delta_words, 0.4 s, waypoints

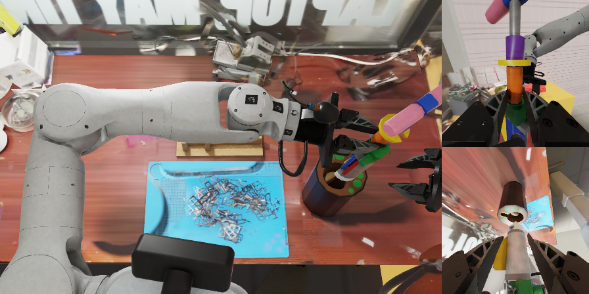R 372 805 303, -56 77 32, -50 1 -87, 51. L 300 688 333, 98 8 -17, -18 7 -98, 26. Camera 1121, 0 91 42, 100 0 0

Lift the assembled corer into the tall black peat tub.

R right 0 tipaway 0 open 1 L left 13 down 40 away 17 tipnear 4 ccw 1 tipright 4 close 26
